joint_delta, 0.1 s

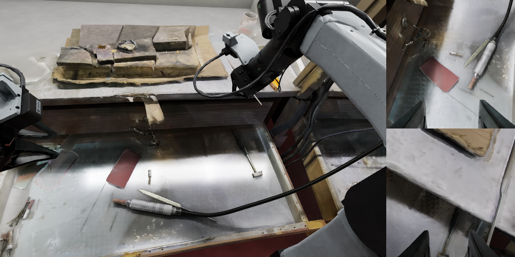R joints -2 99 96 -63 -3 -30, 407 -234 268, 41 4 -91, 45 -88 16, 34. L joints 14 95 83 -82 44 94, 302 186 263, 13 -69 -71, -98 -20 1, 45. Camera 57 -2 622, 55 -20 -81, -20 -97 10

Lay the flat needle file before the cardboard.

R537455421526480485491 L500500500500500500501
